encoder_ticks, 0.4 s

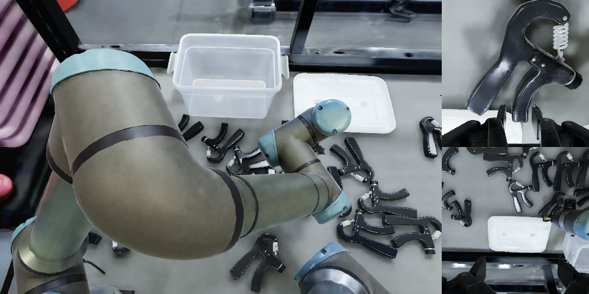R joints 44 -127 110 -95 -71 -42, 373 -373 433, 47 -2 -88, 1 100 -2, 88. L joints 28 -51 95 -150 -67 -56, 548 -206 30, 47 -2 -88, 4 100 0, 35. Camera 75 1 765, 47 5 -88, 5 -100 -2
2547,605,3302,963,1240,1576,88,2366,1466,3129,342,1290,1416,35

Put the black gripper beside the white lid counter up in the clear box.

2547,605,3302,963,1240,1576,88,2367,1474,3128,337,1290,1418,35
